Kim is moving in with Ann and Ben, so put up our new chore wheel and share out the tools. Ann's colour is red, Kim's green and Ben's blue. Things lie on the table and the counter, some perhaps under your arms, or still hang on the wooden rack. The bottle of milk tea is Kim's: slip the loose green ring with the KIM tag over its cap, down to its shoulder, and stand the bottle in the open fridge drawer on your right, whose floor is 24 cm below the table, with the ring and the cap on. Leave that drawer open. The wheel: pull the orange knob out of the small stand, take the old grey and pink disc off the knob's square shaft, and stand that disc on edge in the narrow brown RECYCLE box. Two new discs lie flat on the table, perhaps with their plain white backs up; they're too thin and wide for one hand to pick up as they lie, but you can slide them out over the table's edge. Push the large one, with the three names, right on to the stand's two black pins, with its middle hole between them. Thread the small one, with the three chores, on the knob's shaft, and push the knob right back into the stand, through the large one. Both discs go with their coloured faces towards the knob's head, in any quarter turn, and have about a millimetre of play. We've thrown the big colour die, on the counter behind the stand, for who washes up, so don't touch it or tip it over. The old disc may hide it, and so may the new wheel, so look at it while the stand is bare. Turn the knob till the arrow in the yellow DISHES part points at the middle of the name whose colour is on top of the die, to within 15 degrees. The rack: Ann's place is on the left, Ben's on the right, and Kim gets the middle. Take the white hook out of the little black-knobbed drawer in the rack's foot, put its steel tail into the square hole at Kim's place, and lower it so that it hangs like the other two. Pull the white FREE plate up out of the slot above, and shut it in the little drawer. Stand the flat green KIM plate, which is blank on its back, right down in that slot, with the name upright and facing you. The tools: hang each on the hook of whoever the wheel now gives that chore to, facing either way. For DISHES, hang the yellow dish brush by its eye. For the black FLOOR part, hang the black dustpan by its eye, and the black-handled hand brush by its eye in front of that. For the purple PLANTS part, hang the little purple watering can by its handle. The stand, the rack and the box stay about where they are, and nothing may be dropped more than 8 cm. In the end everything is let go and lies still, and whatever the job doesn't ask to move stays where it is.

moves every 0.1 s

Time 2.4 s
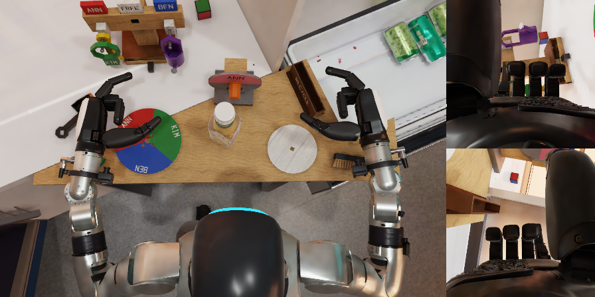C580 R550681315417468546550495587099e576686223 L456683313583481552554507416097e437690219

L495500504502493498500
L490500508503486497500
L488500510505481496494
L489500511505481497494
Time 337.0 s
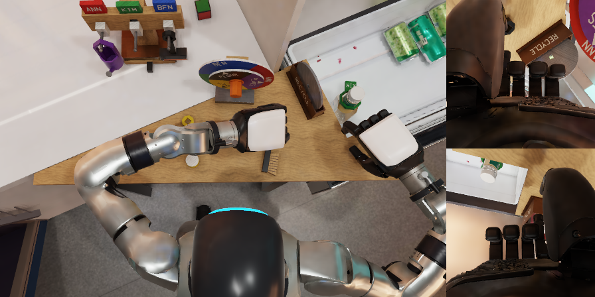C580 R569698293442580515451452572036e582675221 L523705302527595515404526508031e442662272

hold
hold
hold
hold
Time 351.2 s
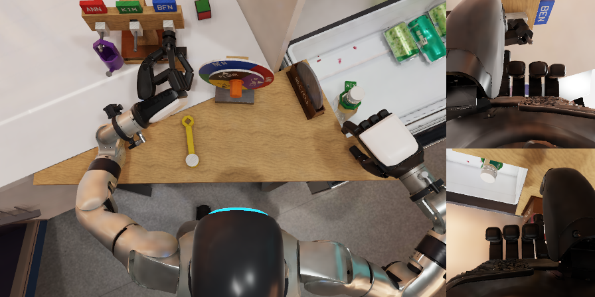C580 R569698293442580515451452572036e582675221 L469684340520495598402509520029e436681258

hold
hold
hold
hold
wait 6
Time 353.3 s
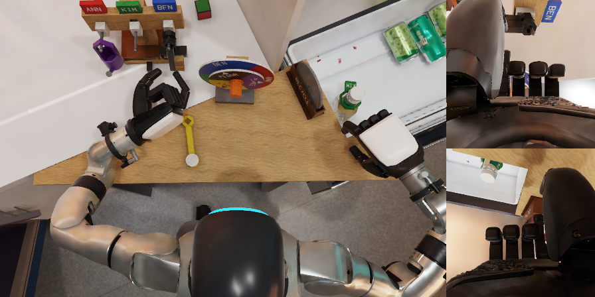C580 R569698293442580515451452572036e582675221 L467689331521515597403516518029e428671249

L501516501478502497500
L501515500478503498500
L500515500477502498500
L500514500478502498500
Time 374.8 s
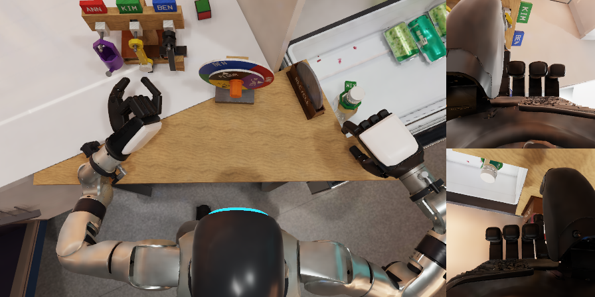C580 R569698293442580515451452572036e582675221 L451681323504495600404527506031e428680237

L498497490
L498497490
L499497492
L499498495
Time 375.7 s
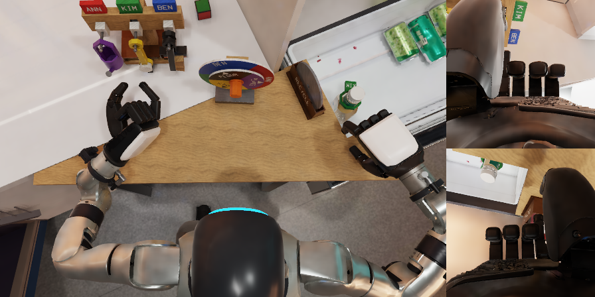C580 R569698293442580515451452572036e582675221 L450680320504495600404527505031e427679235

hold
hold
hold
hold
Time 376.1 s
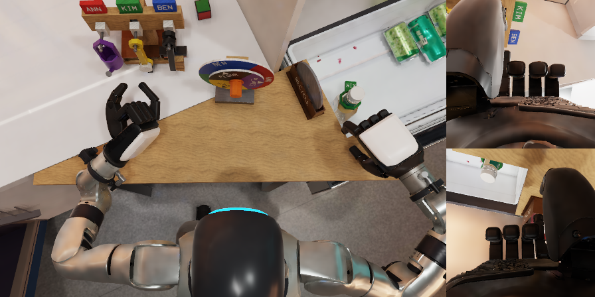C580 R569698293442580515451452572036e582675221 L450680320504495600404527505031e427679234

hold
hold
hold
hold
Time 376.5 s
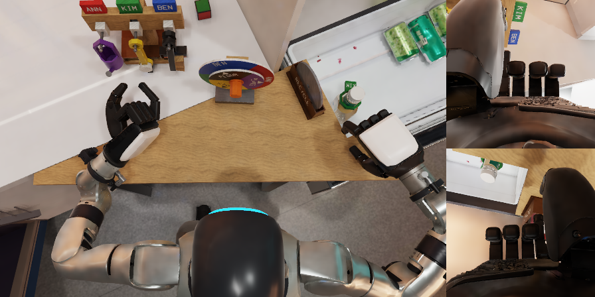C580 R569698293442580515451452572036e582675221 L450680320504495600404527505031e427679234

hold
hold
hold
hold
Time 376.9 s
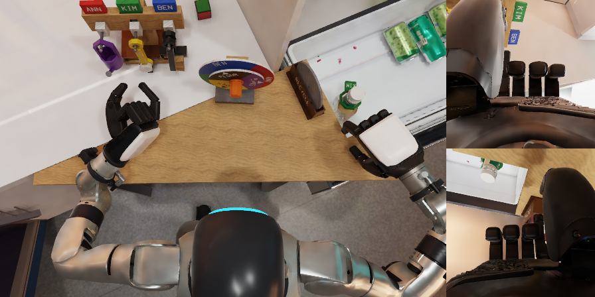C580 R569698293442580515451452572036e582675221 L450680320504495600404527505031e427679234

hold
hold
hold
hold
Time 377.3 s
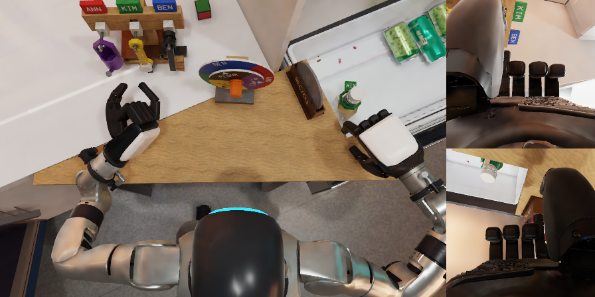C580 R569698293442580515451452572036e582675221 L450680320504495600404527505031e427679234

done
